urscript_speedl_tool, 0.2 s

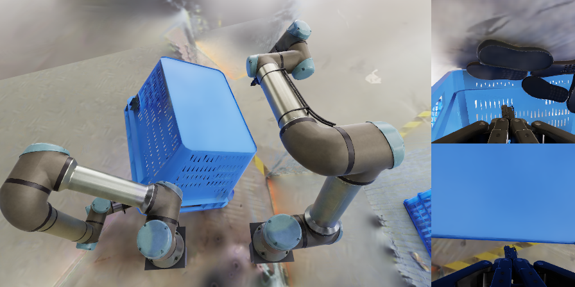R 168 778 794, -39 91 12, -29 -25 92, 1. L -356 1244 447, 79 38 47, -48 -9 87, 1. Camera 1458, -1 85 52, 100 1 0

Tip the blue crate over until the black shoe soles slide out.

speedl(in_tool([0.000, 0.000, 0.000, 0.00, 0.00, 0.00]), a=5) # right
rq_move(255) # right
speedl(in_tool([-0.009, -0.017, 0.014, -0.04, 0.02, -0.01]), a=5) # left
rq_move(249) # left
